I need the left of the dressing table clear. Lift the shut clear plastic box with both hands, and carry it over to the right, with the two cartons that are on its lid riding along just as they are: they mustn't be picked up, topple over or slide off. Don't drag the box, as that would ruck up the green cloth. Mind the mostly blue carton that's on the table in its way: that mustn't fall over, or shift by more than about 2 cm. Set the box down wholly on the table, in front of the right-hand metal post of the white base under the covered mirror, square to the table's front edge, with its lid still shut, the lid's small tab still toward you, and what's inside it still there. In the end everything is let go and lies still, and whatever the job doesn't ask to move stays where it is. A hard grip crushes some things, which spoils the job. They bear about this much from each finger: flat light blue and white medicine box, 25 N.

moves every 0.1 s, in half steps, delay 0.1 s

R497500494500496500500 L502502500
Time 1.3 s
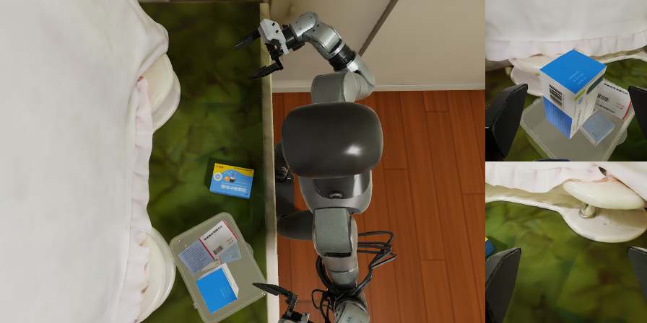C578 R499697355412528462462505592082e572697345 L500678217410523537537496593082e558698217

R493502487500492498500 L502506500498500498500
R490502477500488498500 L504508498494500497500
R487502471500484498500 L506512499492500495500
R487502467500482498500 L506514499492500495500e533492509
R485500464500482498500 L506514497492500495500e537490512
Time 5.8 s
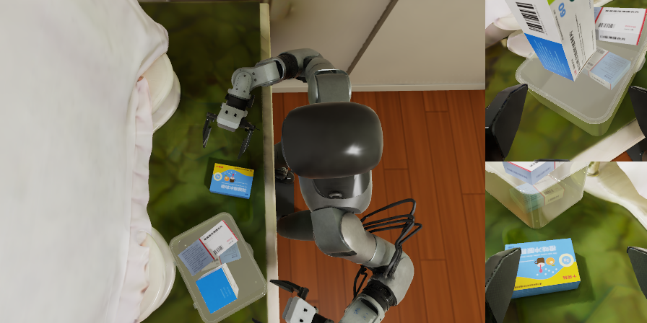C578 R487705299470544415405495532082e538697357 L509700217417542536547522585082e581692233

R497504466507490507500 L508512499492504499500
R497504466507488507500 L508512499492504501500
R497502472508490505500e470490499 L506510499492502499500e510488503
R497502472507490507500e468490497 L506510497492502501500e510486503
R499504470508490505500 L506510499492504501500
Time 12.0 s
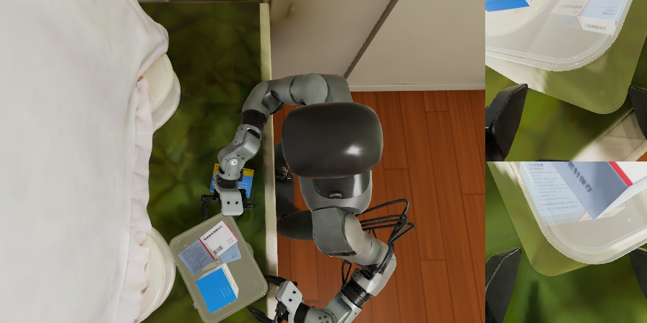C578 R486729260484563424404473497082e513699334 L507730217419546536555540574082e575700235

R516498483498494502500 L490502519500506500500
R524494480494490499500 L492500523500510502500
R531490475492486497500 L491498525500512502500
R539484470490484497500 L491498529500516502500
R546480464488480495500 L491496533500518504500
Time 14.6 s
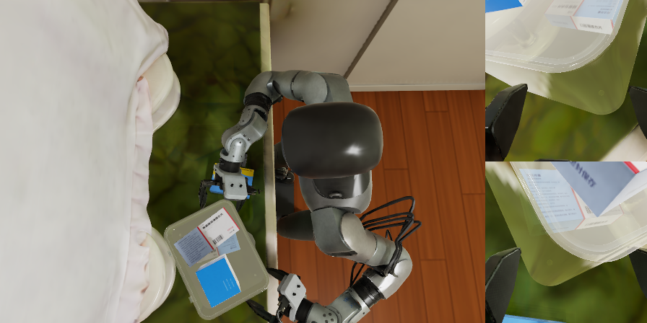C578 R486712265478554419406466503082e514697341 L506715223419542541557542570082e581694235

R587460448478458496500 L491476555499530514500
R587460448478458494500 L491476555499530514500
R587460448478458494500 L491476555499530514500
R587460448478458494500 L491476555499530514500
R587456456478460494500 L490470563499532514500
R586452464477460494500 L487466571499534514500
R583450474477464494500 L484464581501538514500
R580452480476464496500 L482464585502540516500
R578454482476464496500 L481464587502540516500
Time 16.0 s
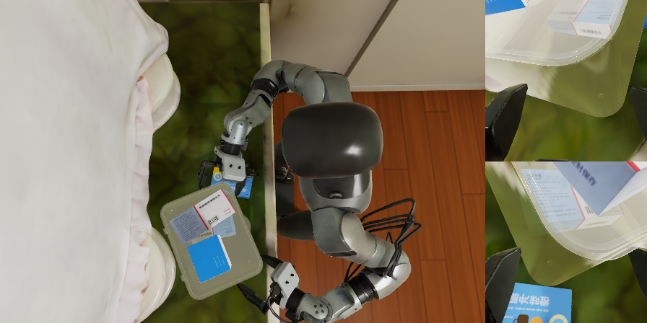C578 R485711276473552419406468510082e520696349 L502712232423539550563541566082e580694233

R573458471474466501500 L488472579501538514500
R571460477474468503500 L487472587501542514500
R567458476473468505500 L487472587503542514500
R563454474473470507500 L489472589503542514500
R563452470473470507500 L494474586503540514500
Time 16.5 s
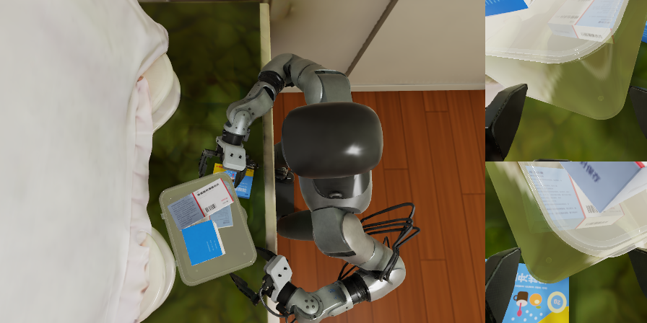C578 R484712282469551420407467515082e526696353 L498711237426538556567541562082e577696231

R561452468473470509500 L494474586503540512500
R559452470473470511500 L495476588503542512500
R559454472473472511500 L495476590503544512500
R557452471473472513500 L499474590503544512500
R555452471475474514500 L499474590505544513500
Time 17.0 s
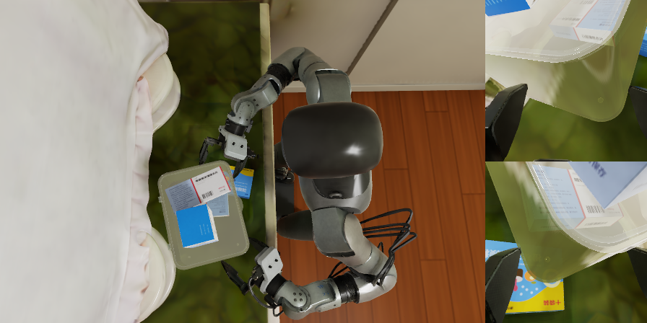C578 R484713289462549421409464522082e533695357 L494711244430536562571540557082e573698228

R554450465475472514500 L506474585505542513500
R554450465475472512500 L508474587505542513500
R553452467477472512500 L509474589503542510500
R551450469477474514500 L509474591503542510500
R549450469477474514500 L511474592505542513500
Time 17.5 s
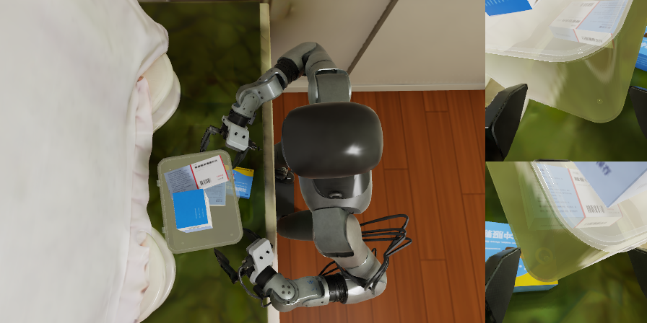C578 R483713296455548424412462528082e540694360 L490711250435536567576540552082e568700226

R547450468477474514500 L513474592507544513500
R546448464477472514500 L515474588505542513500
R548448464477472512500 L519474588505542511500
R550446463477470514500 L522476587505540511500
R550446465477470514500 L523474589505540511500
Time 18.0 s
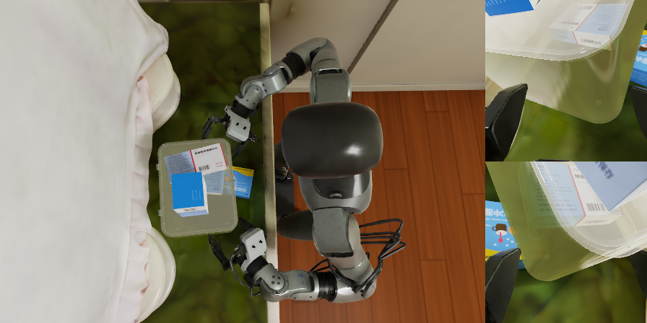C578 R483714304449548429415460534082e545692361 L487711257440535572579539547082e563702224

R548444464477470514500 L525472589507540511500
R548444464479472512500e519482510 L525472591507540511500e467506491
R546444462479472514500e517482510 L527472589507540511500e467506491
R546446462479470514500 L532470588507542511500
R546444462476470516500 L536466584509544513500
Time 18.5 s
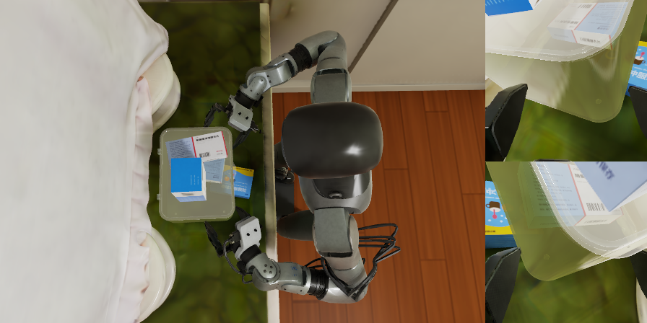C578 R484715311445550433417460538082e551688363 L486712264445535576582538541082e558703223

R544444462478468518500 L538466584509546513500
R544446462480468516500 L540468582509546513500
R544446462482468516500 L542470581507546513500
R543444450480466516500 L542474568507540511500
R543442448480464520500 L542474564507542509500
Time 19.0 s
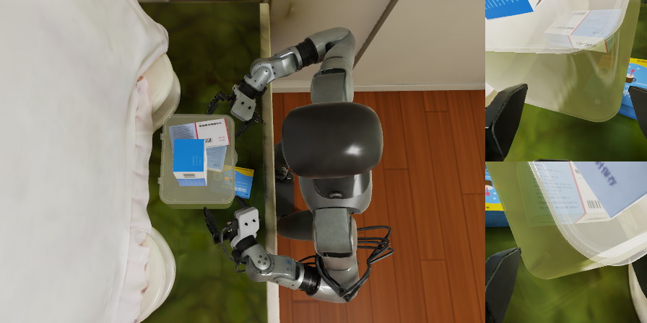C578 R485715319442551436419460542082e556685364 L486711272453533582586540533082e554704223

R543442450480464520500 L542472564507546509500
R543442456480464520500 L544472567507550507500
R541442452480464520500 L544472561507546507500
R541442452482464520500 L546472559508546503500
R541442454484464523500 L547470557508548501500
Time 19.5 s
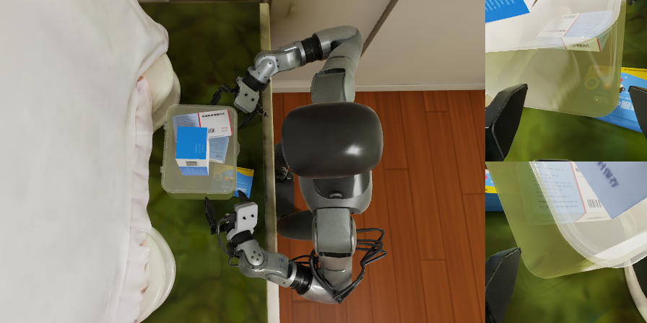C578 R487715325440551438420459543082e560683363 L487711277465534587590539521082e548705222

R539442456484464523500 L547470557510550499500
R539444456484462523500 L547472557511548495500
R539444456486462523500 L545472555509546491500
R537444453486462523500 L543474550509544491500
R537444453486460523500 L541474548509542489500
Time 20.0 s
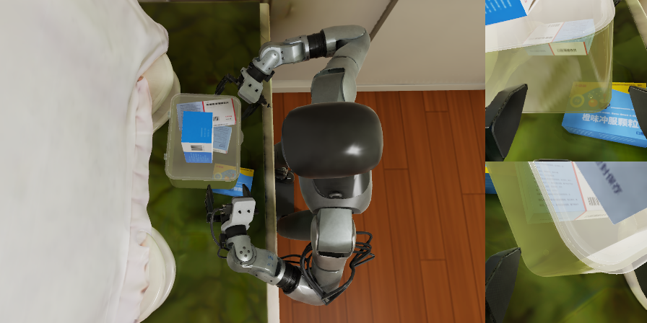C578 R489716332439552441421458545082e563682363 L490709282484534593594533504082e540705221

R535444453486460523500 L539474548511542487500
R535444451486460525500 L538472546511538489500
R535446451488460523500 L538474546511536487500
R533448455490462523500 L538472548511536487500
R532448457490462523500 L537472550512536485500
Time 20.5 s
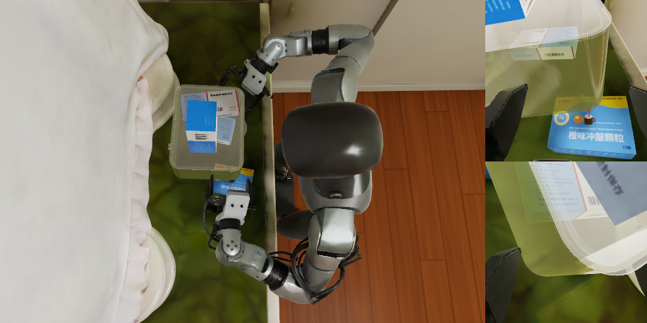C578 R491716338439553441421458545082e565681362 L492707287503534594597521490082e532704223

R532450459490462523500 L537472552511532487500
R530452459492462523500 L537474552511530491500
R528452461492462523500 L537474554511528493500
R528454461494462522500 L535472554511528493500e462496520
R526454458492462521500 L535472550511526493500e464496519
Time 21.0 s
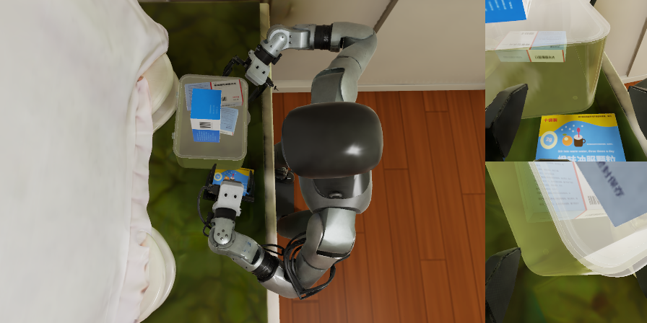C578 R494716345438554443422458545082e567680362 L494706293516531594598509481081e526704226

R524456458494462523500 L535474550508524499500
R522458460494462523500 L535478554508520503500
R522458464496462522500 L535478556507518507500
R520460464496462522500 L535476558507516509500
R517460466498462522500 L535476558507518511500
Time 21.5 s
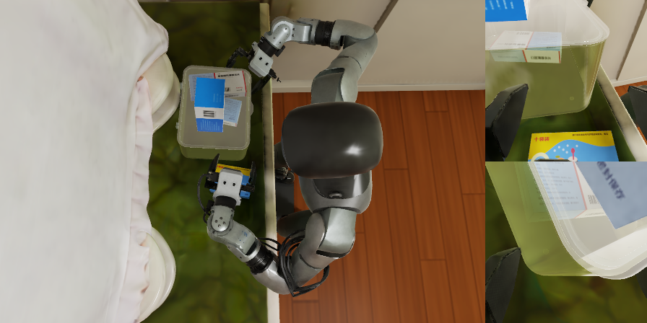C578 R496716351438555445422458546082e567680362 L496707299520531593597504477081e522704228

R517462466498464522500 L535474558507518511500
R516462459498464522500 L537474550509518511500
R514468459498464520500 L537474550509518513500
R512472463498464520500 L537476554509520513500
R511478467500466518500 L539476558509520513500
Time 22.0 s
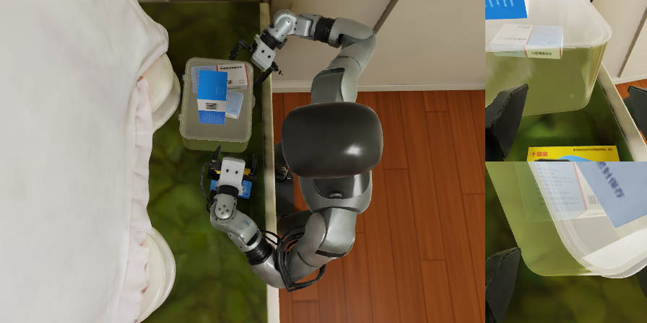C578 R497717357437556446422456545082e566680362 L497709305519535592598504479081e520705231

R511480471500466516500 L540476560509520511500
R513484471501468514500 L542476560509520511500
R511486473501468514500 L544472561511522511500
R509484465501468514500 L543468554513524511500
R508490463501468512500 L543470550513524511500
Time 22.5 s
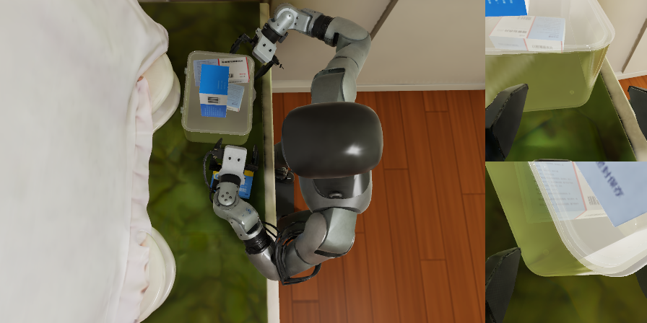C578 R498719362437557448423455545082e563682362 L497712310516540590598503481081e518705235

R508498461503468512500 L543474550513524511500
R508504463503468512500 L545478555515522512500
R507508465505470513500 L547478557515524512500
R507510465505470511500 L548474559517524514500
R509512467505470511500 L550472559519524512500
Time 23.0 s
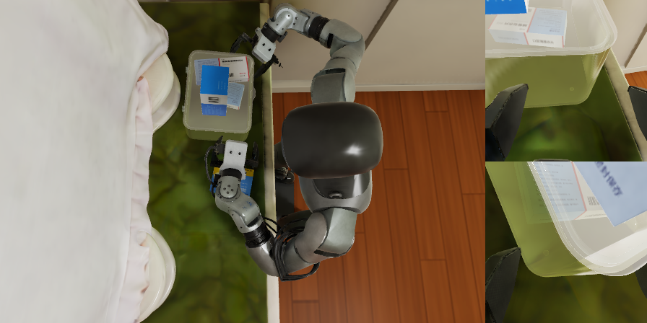C578 R498723365437558449423455544082e561685362 L497718313514545588598503483081e518706237

R508504463503470510500 L549462555521526512500
R508508459501470510500 L549460553523526512500
R506512456501470510500 L549460553523526512500
R508516455502470504500 L547462553523526510500
R515516453502470500500 L547458551523526506500
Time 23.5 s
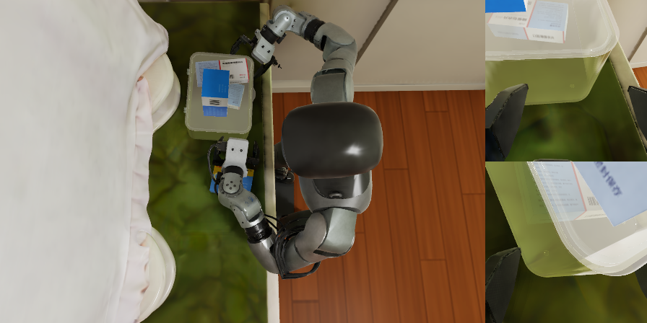C578 R498728367438559449422454543082e557688362 L497724315513548587599502484081e519707239

R515514451502470498500 L547454551526526505500
R515512451502470496500 L543448550526526505500
R515510449502470498500 L543450548526524505500
R515508447500470500500 L546450547524524504500
R512506455500474502500 L540458540520522504500
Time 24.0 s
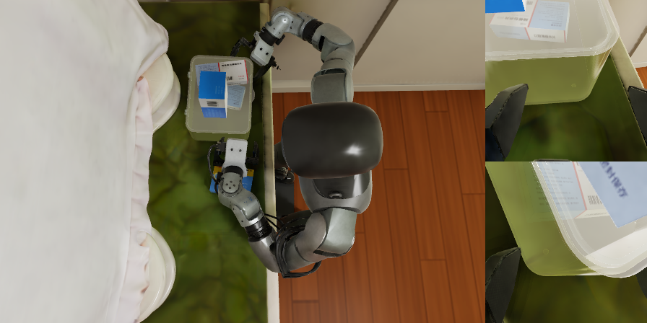C578 R498731368440563451420457542082e556688362 L497726315513548587599500485081e519708239

R509504465498480502500 L537466534514520503500
R509504465498480502500 L537466534514520503500
R507500475498486502500 L533472527512518503500
R504500484498492502500 L528480521508516503500
R504500482498492502500 L528480521508516503500
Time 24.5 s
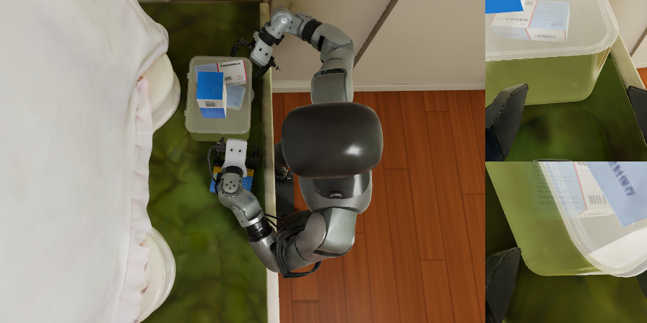C578 R498731368441564451420457541082e556688362 L497727315513548587599499486081e520708239

R501500492500496504500 L525486512504514500500
R500498502500502504500 L522492506500512500500
R503498506 L524490500500512500500
R511494511 L522484498502510502500
R517486516 L521474492504508504500
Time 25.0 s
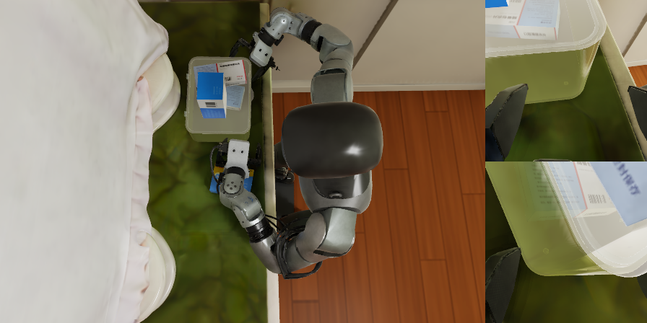C578 R497731368440563451420456541082e556688362 L500727315517548586598497482081e520708238

R520476522 L519466490503506506500
R522460524 L515452487501504506500
R526450521 L513440489501504506500
R523436516 L509428491501504506500
R517426514 L507422491501504506500
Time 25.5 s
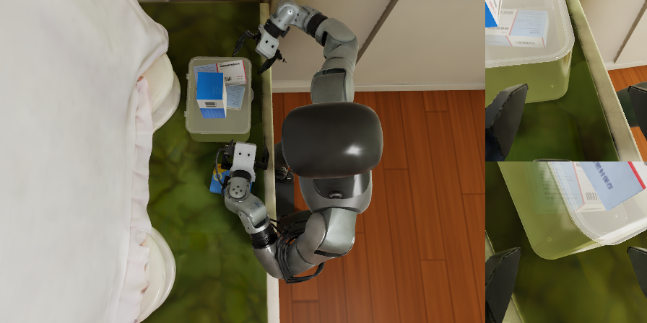C578 R502725371441564450419457540082e558685363 L504720311519547586598497481081e520707236

R511426511 L507426491502504504500
R507430511 L507432493
R503454508 L502456496
R501474506e504476504 L502476500
R502490504e502482504 L500490502499502506500
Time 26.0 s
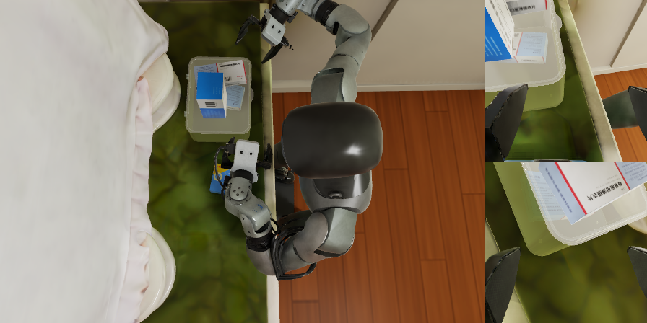C578 R504713372441563450420456540082e562677365 L505708309519546586598497480081e515705238

R504496502 L500490504499502506500
R504498504 L498490504501502508500
R503496506 L498490504501502508500
R501496506 L498492504501502506500
L500494504
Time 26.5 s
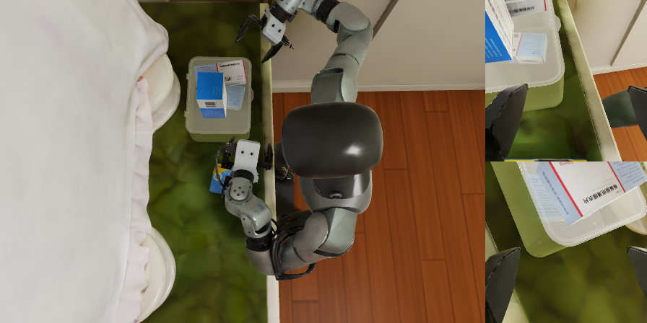C578 R504712372440563450420456540082e562675365 L505707309519547586598498479081e514704238

hold
hold
hold
hold
hold
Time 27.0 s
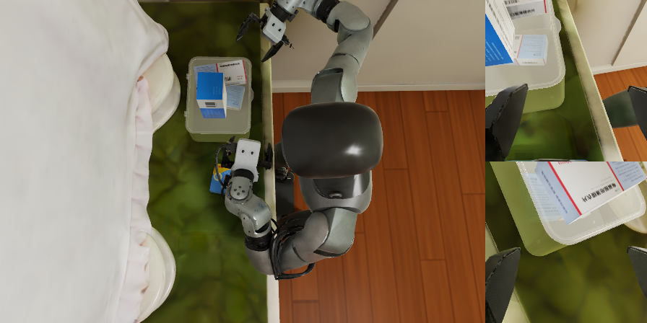C578 R504712373440563450420456541082e562675365 L505707309519547586598499479081e514704238

hold
hold
hold
hold
hold
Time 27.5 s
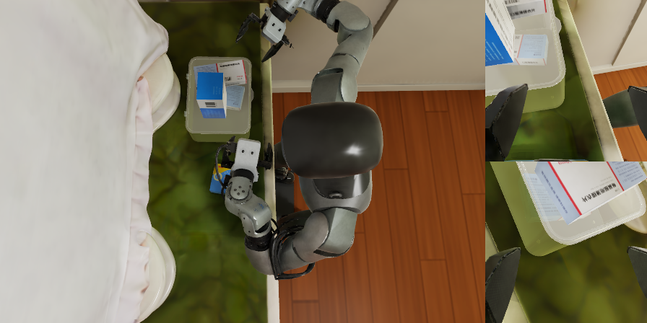C578 R504712373440563450420456541082e562675365 L505707309519547586598499479081e514704238

hold
hold
hold
hold
hold
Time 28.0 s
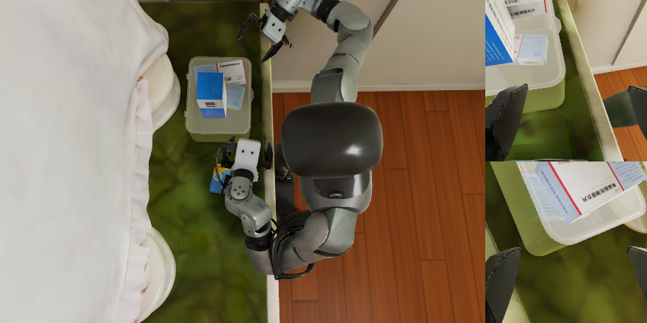C578 R504712373440563450420456541082e562675365 L505707309519547586598499479081e514704238

done
